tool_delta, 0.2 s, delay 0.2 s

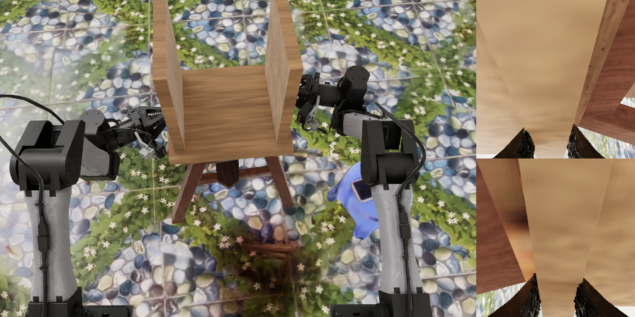R 125 853 583, -98 2 19, -1 -100 6, 25. L -174 850 502, 86 4 51, -1 100 -7, 25. Camera 1288, 1 91 41, 100 -1 0

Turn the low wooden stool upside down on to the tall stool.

R502495498499504495475 L501507498504503506475
